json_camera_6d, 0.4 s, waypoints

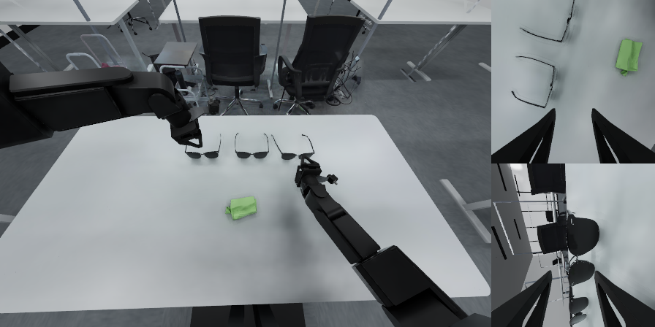R 237 -4 617, -1 -71 70, -2 70 71, 57. L -151 -77 463, 19 43 88, 31 83 -47, 47. Base. Camera 590, 1 -50 -87
{"right": {"position": [0.237, -0.004, 0.617], "rotation": [1.000, 0.007, 0.019, -0.018, 0.702, 0.712], "gripper": 0.057}, "left": {"position": [-0.151, -0.077, 0.463], "rotation": [0.933, -0.360, -0.023, 0.308, 0.827, -0.471], "gripper": 0.047}, "base": [0.000, 0.000, 0.000]}

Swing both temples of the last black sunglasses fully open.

{"right": {"position": [0.269, -0.008, 0.537], "rotation": [1.000, -0.016, 0.011, 0.003, 0.672, 0.740], "gripper": 0.059}, "left": {"position": [-0.151, -0.076, 0.463], "rotation": [0.932, -0.361, -0.013, 0.314, 0.827, -0.467], "gripper": 0.048}, "base": [0.000, 0.000, 0.000]}
